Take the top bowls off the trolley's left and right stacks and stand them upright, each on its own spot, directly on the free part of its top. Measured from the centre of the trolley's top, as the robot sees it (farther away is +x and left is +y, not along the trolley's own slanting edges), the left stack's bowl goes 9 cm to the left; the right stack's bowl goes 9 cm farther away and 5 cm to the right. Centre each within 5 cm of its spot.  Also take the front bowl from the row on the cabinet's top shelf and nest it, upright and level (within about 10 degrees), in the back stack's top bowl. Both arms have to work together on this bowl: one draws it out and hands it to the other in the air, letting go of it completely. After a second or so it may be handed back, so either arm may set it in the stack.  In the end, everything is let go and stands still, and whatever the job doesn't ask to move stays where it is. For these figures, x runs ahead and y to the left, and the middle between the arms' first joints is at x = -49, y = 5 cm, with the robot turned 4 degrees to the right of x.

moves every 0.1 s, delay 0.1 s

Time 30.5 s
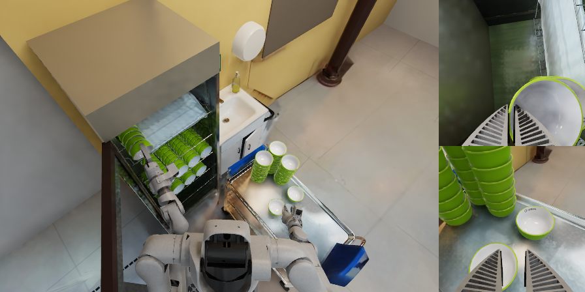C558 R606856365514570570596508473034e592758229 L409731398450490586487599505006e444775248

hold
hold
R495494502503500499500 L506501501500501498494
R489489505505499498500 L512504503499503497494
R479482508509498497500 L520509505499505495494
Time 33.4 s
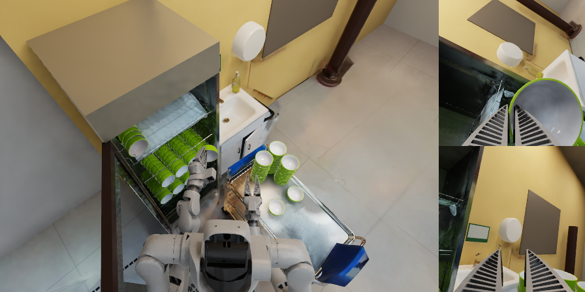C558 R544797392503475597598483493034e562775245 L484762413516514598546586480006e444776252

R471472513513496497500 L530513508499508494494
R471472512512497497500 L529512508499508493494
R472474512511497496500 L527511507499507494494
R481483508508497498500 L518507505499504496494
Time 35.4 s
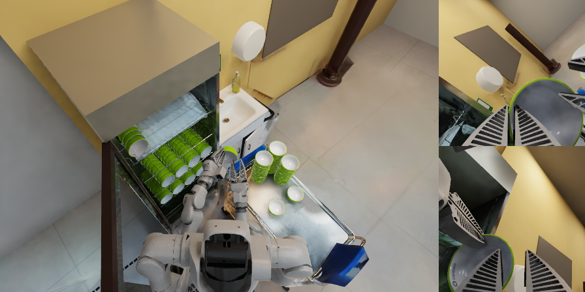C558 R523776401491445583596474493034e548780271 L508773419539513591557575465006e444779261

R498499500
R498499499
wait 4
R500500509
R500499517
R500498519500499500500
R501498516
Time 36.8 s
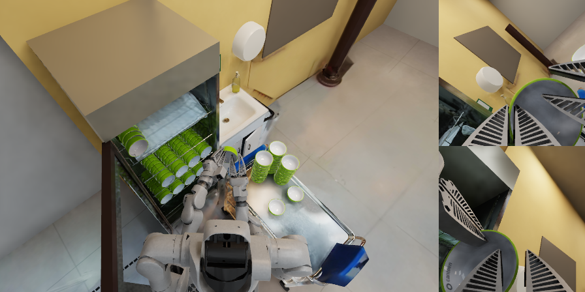C558 R522776409489445582596473495034e548780279 L508773419539513591556575465006e444779261

R498499506
R499499506
R500499506
R500499505
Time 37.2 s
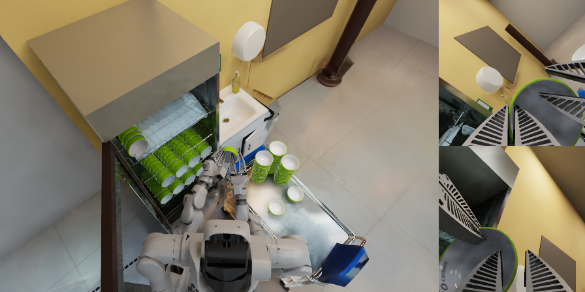C558 R522776411489445583596473495034e547779281 L508773419539513591556575465006e444779261

R501499503500500501465
R501499502500500501465
R501499501500500500484
R501499501500500500491
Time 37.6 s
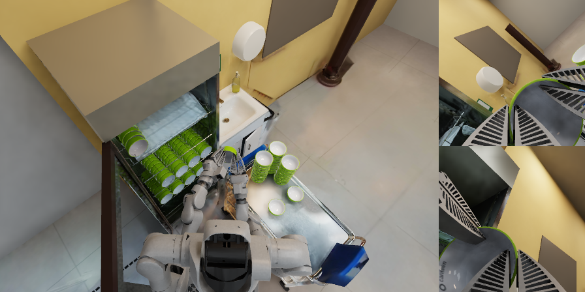C558 R522776412489445582596473495010e547779283 L508773419539513591556575465006e444779261

R501500501500500500491
R501500501500500500491
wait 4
L501500499500501500530
L501500499500501500530
L499500500500500500523
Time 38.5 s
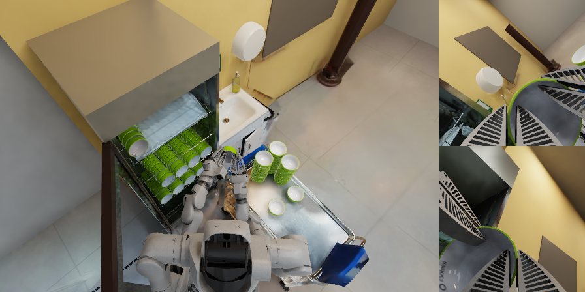C558 R522775413489444582596473495009e547779283 L508772418540513591556575465012e444779261

L498500501
hold
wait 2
R504502502497500500491 L497498496
R509503505495499500491 L496495492
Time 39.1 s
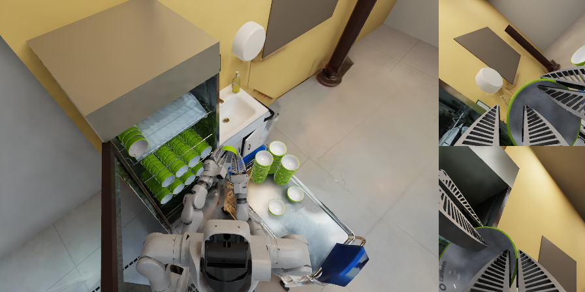C558 R522775413489445583596473496009e547779282 L508772418540513591556575465034e444779261

R521507509490499500491 L494493486
R528510513486498500491 L492493482
R531512513483497500491 L492494482
R531513513483497499491 L494496484
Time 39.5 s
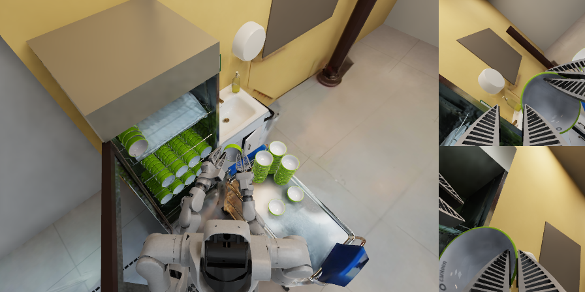C558 R531778418487458590597475502009e549780272 L506768413540512591557575465034e443777257

R531513513483498499491 L497499491
R532512514483497499491 L499502496
R532511515483497499491 L499502499
R532510515483497499491 L499502499
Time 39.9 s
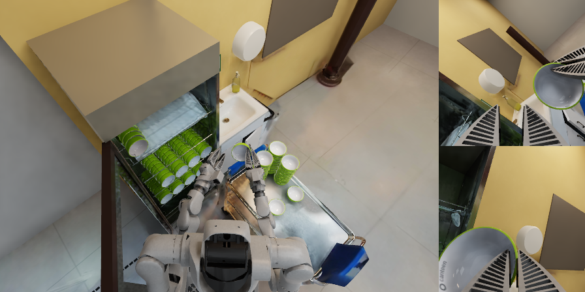C558 R544782425483481597596477512009e555780262 L505767411540512591557575465034e442776253

R531510515483497499491 L499502499
R531509516483497499491
R531508517483497499492
R531506517484497499492
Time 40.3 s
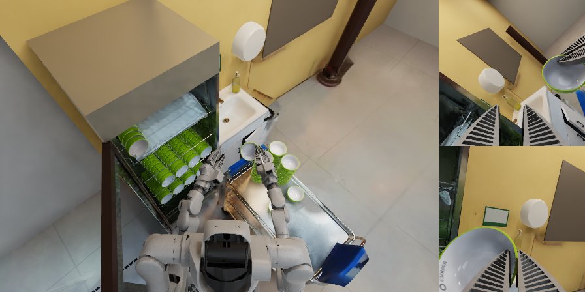C558 R556788431479506598596481522009e564780264 L505767410540513591556575465034e442776253

R532506518484498499492
R532505518484498499492
R532504519484497500492
R533503520484497500492
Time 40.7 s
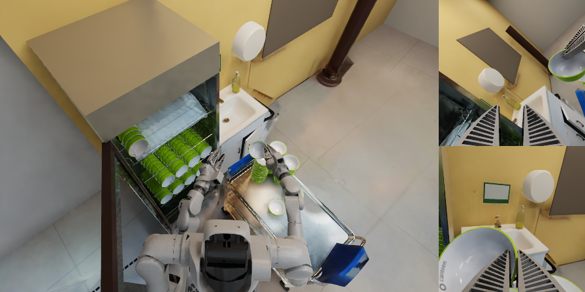C558 R568792437475529592595488529009e574780276 L505768410540513591556575465034e442776253

R535504520484497499492
R535503520484498499492
R537502521484498499492
R535502521484497499492
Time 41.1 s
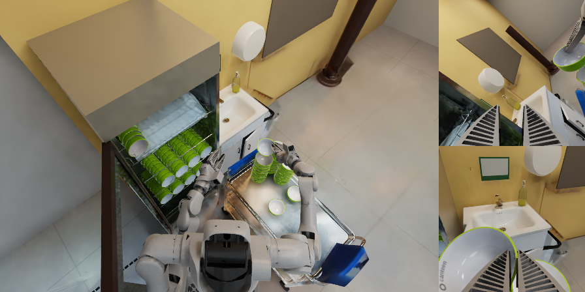C558 R580796442471548583594496535009e586775294 L504768410540513591556575465034e442776253

R537502521485498499492
R538501521485498499492
R535502520489499499492
R536501520493500499492
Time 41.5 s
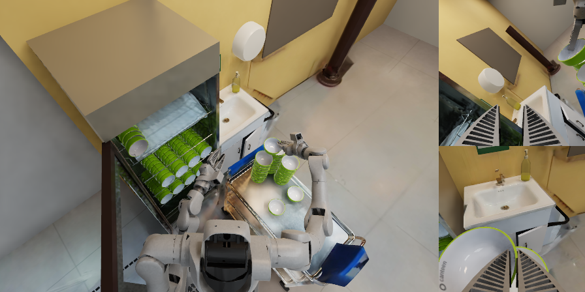C558 R592802449467567566592506540009e598760316 L504768410540513591556575465034e442776253

R525507515
R519509513
R509513507
R503514503
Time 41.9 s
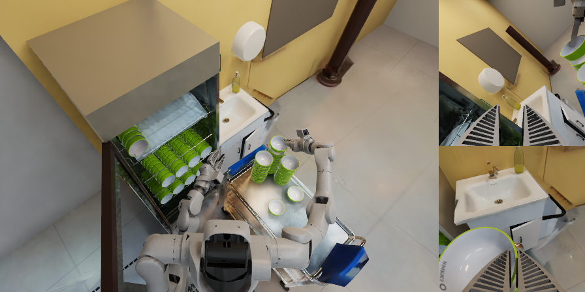C558 R602806454467570563592508539009e599752325 L504768410540513591556575465034e442776253

R500513501
R500512500
R500509500
R501508500
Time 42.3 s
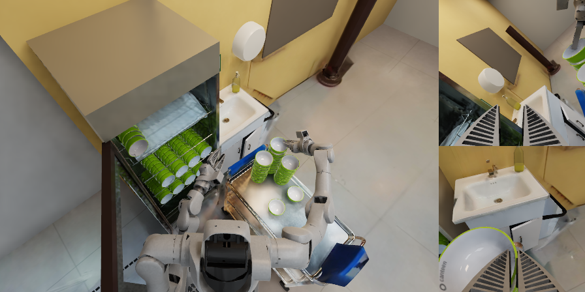C558 R602810454467570563592508539009e598753325 L504768410540513591556575465034e442776253

R501505500
R501504500
R500503500500500499528
R501502500500500499528
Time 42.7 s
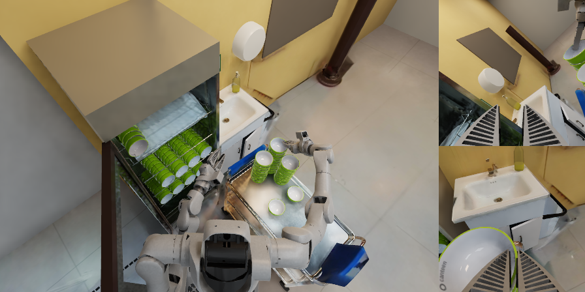C558 R602811454466570563592508539009e598753325 L504768410540513591556575465034e442776253

R501502500500500499522
R501502500
hold
hold
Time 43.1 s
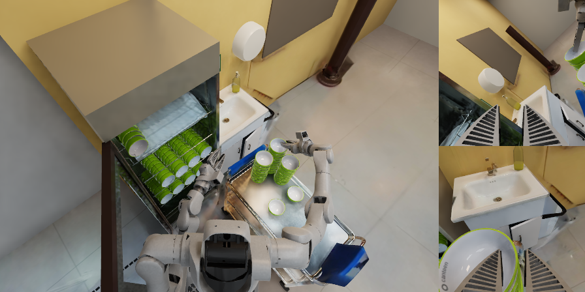C558 R602812454467570563592508539034e598753325 L504768410540513591556575465034e442776253

hold
R502488497
R504476495
R507469494
R506471494
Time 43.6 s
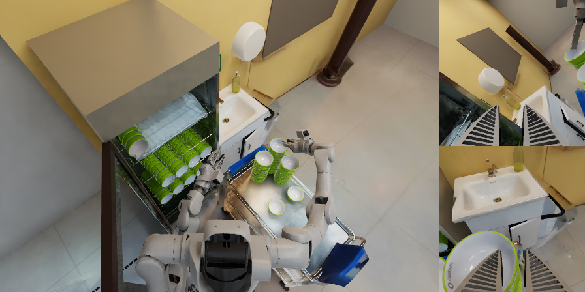C558 R603806453468571563592507540034e599753324 L504768410540513591556575465034e442776253

R505475495
R503479496
R502482497
R502484498
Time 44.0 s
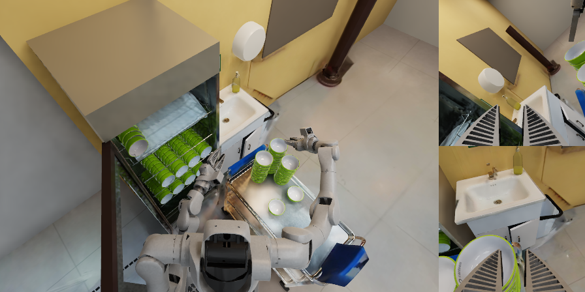C558 R605799451468571563592506539034e602751324 L504768410540513591556575465034e442776253

R502486499
R501488499
R500489499
R500490499
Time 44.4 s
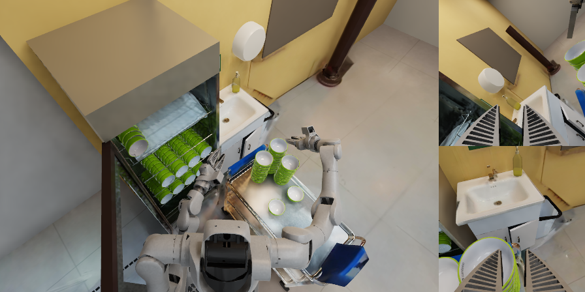C558 R606795451468571563592506539034e604750323 L504768410540513591556575465034e442776253

R500491500
R500490500
R500491499
R500493499
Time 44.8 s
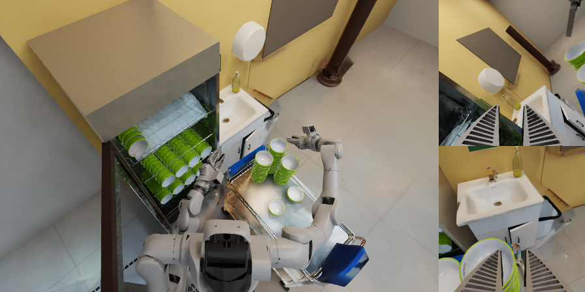C558 R606793450468571563592506539034e604749324 L504768410540513591556575465034e442776253

R499495500
R499496500
R499496500
R500497500
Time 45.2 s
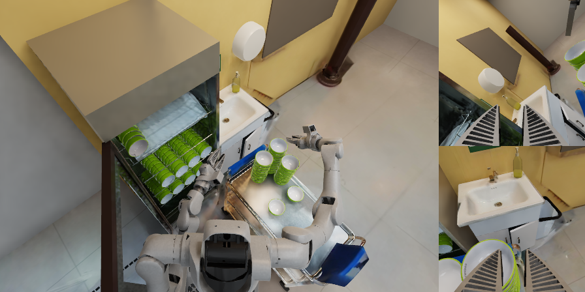C558 R606792450468571563592507539034e605749324 L504768410540513591556575465034e442776253

hold
hold
hold
hold
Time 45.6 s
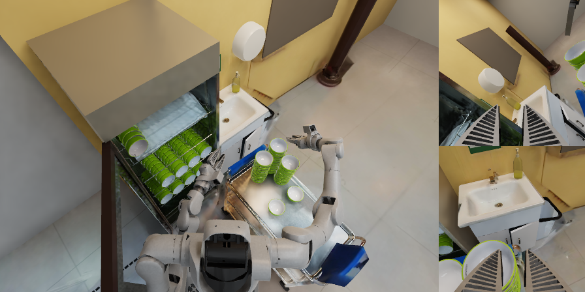C558 R606791450467570563592507539034e605749324 L504768410540513591556575465034e442776253

hold
hold
hold
hold
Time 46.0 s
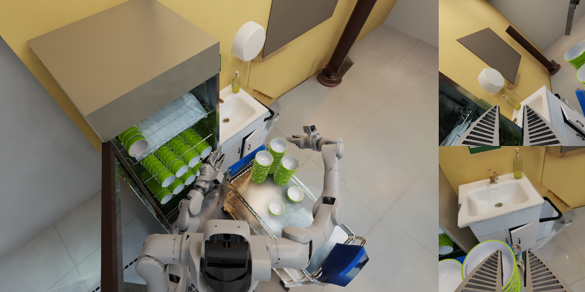C558 R606791450467570563592507539034e605748324 L504768410540513591556575465034e442776253

hold
hold
hold
hold
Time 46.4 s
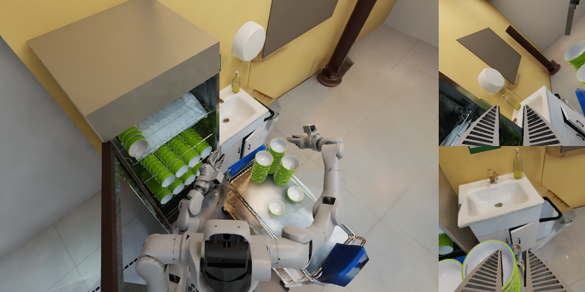C558 R606791450467570563592507539034e605748324 L504768410540513591556575465034e442776253

hold
hold
hold
hold
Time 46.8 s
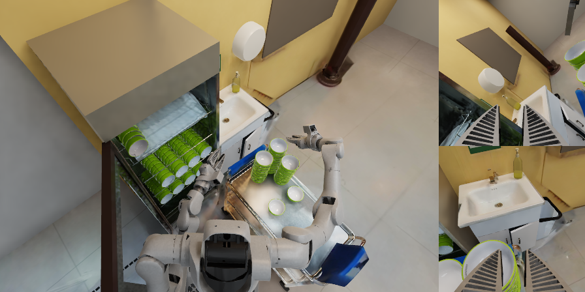C558 R606791450467570563592507539034e605748324 L504768410540513591556575465034e442776253

done
